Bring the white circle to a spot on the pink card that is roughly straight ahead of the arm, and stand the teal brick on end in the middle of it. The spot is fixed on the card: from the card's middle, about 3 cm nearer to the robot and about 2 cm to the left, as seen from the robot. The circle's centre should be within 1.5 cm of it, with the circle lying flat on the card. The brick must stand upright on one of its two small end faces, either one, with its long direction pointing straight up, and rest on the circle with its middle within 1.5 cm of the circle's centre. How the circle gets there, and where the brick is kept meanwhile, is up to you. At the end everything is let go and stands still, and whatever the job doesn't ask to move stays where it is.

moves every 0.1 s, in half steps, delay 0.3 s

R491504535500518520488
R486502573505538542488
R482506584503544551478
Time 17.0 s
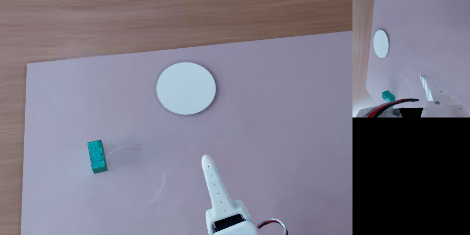C566 R513644288491573567534566433115

R480506593504546556484
R479506597503548559477
R479502597503546559484
R479500599505546560476
R477500599505546560483
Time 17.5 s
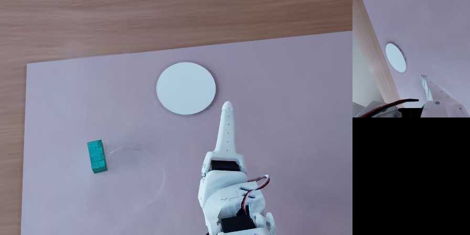C566 R509647307487569571478568430089

R479500599504544563476
R479498599504544563484
R479502597502542563478
R478502595504540563485
R486510565505526542488
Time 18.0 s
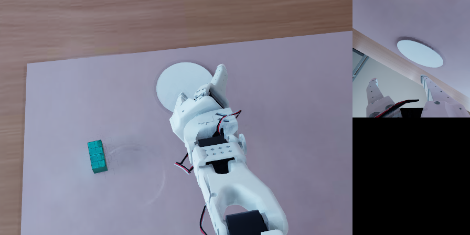C566 R504650333484560578418537455054

R494518536505514521494
R497510515502506510500
R499494506
R501488504
R501488504
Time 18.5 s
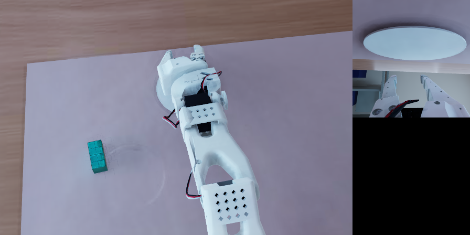C566 R501656349483555582402502478032

R501490504
R501490504
R501492504
R500494502
R500496502
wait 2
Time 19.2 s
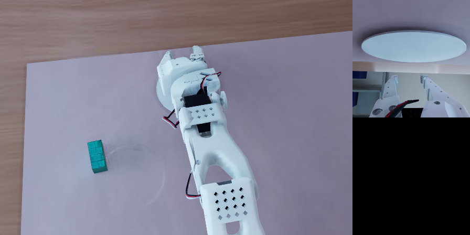C566 R501655349483554582402502479032

hold
R500520500
R496540499
R496540499502500500500
R496528501506498501500
R496512501
R498508498
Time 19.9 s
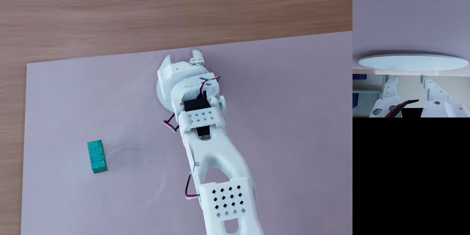C566 R500660349483554582402502479032

R498508484481500496500
R499512469462500494500
R500508463456500494505
R502506463457500491505
R505504460461498490505
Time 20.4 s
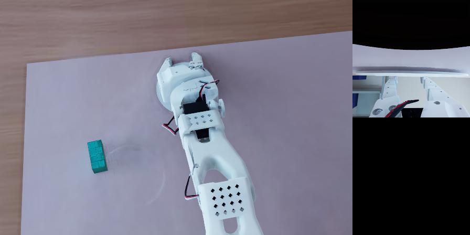C566 R500661348483557580402501479032

R506504456461498492500
R510508442453500490500
R514504433450500489500
R511504430451482482495
R508504428452464478495
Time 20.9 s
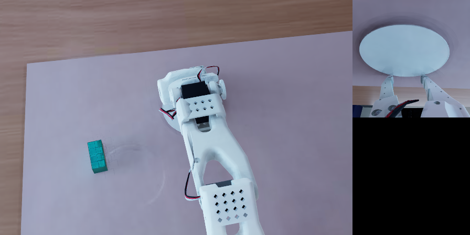C566 R502661336489587548402500479038

R500504436460440478495
R492504444465422481500
R497504449473432488500
R502504454482446492500
R503506469487472497500
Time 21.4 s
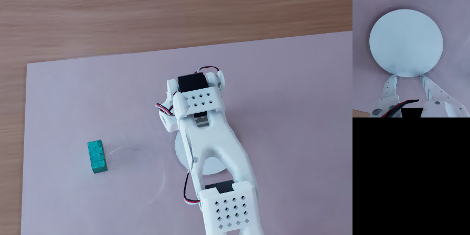C566 R503661320496599513415503447033

R500504490496492499500
R499504496
R498504498
R500504498
R500504498
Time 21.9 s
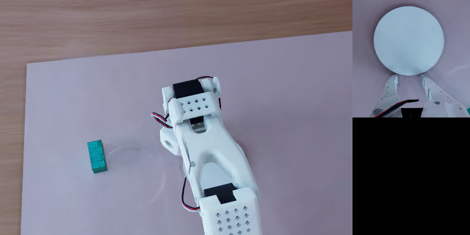C566 R503661313499600500435499424032

R500504498
R500504498
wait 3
R506502492500490500500
R513502485500480500500
R521502483498488498500
R523502485496496499500
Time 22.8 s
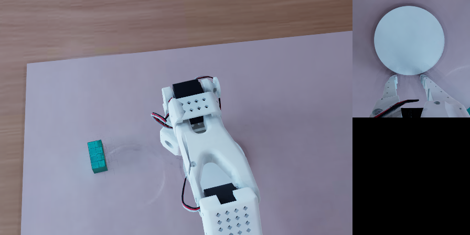C566 R503661313499600500437500422032

R518502490
R511502493
R509500496
R509502496
R507502496
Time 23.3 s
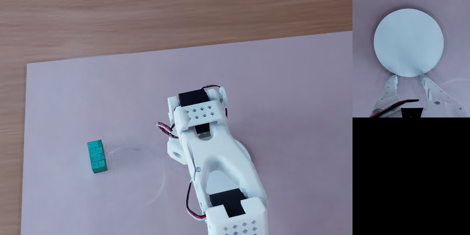C566 R505661311499600501447500415032

R507500496
R507502496
R504502499
hold
hold
hold
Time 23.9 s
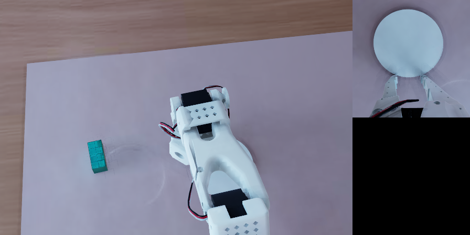C566 R506661311499600501446500416032

R509500494
R516500490500504500500
R511502493
hold
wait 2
R484492510500492500500
